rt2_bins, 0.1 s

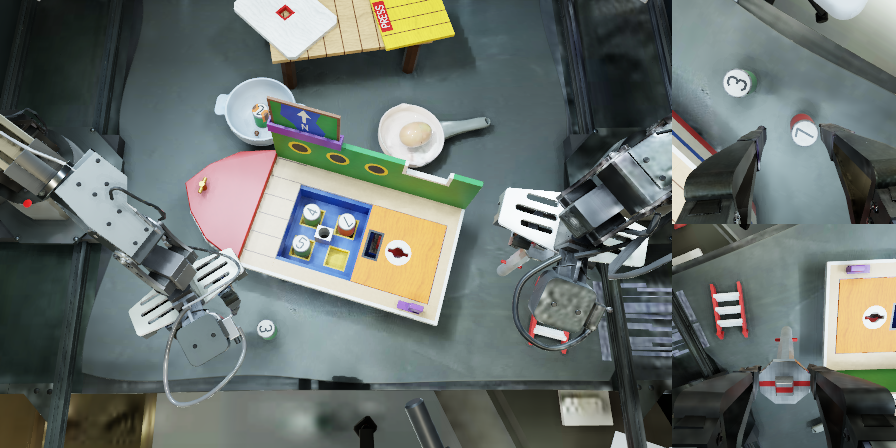R -154 -231 218, -1 0 -100, 33 94 -1, 38. L -225 185 79, -30 -20 -93, -55 83 -1, 42. Camera -313 20 825, 30 -1 -95, 0 -100 1

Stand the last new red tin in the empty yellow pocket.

0 128 128 128 128 128 128 147 128 130 127 129 127 128 85
